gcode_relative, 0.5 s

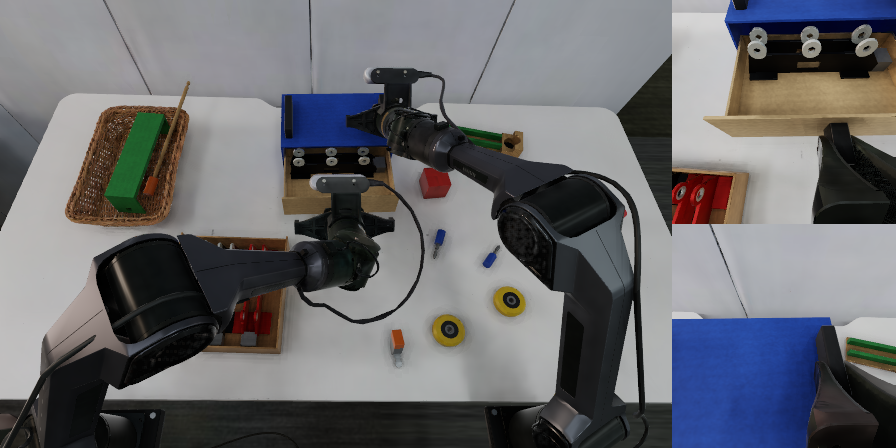R 562 -117 147, 77 2 -64, 3 -100 0, 14. L 359 -29 105, 71 2 -70, 3 -100 0, 16. Camera 0 10 733, 47 -4 -88, -2 -100 3

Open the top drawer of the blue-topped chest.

T1 G91 G1 X0.0 Y0.0 Z0.0 A0.0 B0.0 C0.0 S0.0
T2 G91 G1 X-0.4 Y0.2 Z0.0 A0.0 B0.0 C0.0 S0.0
